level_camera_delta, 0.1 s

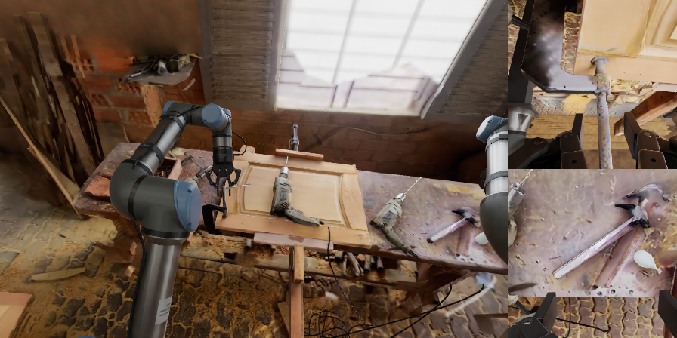R 877 704 629, 1 100 5, 99 0 -12, 88. L -86 800 658, 6 64 -76, 100 0 8, 38. Camera 995, 2 71 70, 100 -3 0

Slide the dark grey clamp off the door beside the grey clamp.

R500500500500500500500 L503521478495517500496
